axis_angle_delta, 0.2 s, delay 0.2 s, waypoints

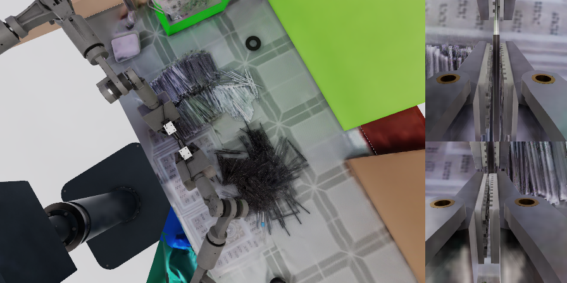R 421 20 95, 0 65 -76, 100 -1 0, 1. L 421 64 88, 0 -38 -93, -100 1 0, 5. Camera 466 -110 1049, 5 9 -99, 84 -54 -1

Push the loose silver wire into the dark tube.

right position: 0.1 0.0 0.1; rotation: 0.89 0.04 -0.45 1.0; gripper: 2.4
left position: 0.1 0.0 0.0; rotation: 0.93 -0.37 -0.04 0.8; gripper: 0.0
